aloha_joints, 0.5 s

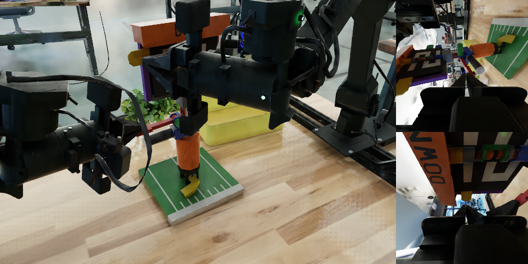R joints 18 113 79 35 74 90, 8 48 301, 83 56 0, -1 0 -100, 0. L joints -9 81 27 38 -33 87, 33 74 183, 40 -88 -24, -1 26 -97, 0. Camera -391 168 452, 75 -37 -55, -45 -89 0
[-0.160, 1.408, 0.466, 0.661, -0.580, 1.524, 0.00, 0.323, 1.970, 1.386, 0.609, 1.299, 1.562, 0.00]

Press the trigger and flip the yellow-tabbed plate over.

[-0.161, 1.353, 0.516, 0.557, -0.585, 1.516, 0.00, 0.323, 1.970, 1.386, 0.609, 1.299, 1.562, 0.00]
